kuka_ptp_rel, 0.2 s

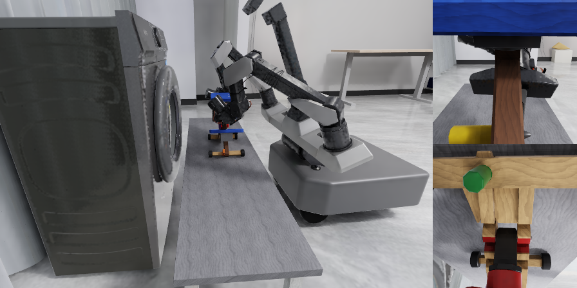R joints 8 116 -24 -44 49 109, 258 -163 413, 10 81 -58, -100 9 -4, 0. L joints -44 133 -57 -56 -42 38, 268 -98 451, -6 -96 -28, -100 6 1, 19. Camera 451 1023 770, -12 -92 -37, -99 13 -1

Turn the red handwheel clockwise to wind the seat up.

R: PTP_REL {A1 -0.02, A2 -0.01, A3 0.01, A4 -0.12, A5 0.02, A6 0.03}
L: GRIP(0.0)
